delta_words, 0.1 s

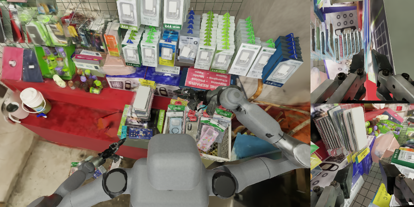R 104 884 544, -75 52 42, -52 -85 12, 43. L -222 1205 392, 69 19 70, -13 98 -13, 13. Camera 1512, -1 88 48, 100 2 0

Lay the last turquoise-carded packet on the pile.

R left 17 up 5 near 4 tipaway 12 ccw 3 tipright 7 open 1 L left 12 up 45 near 14 tipaway 4 cw 1 tipright 2 close 13
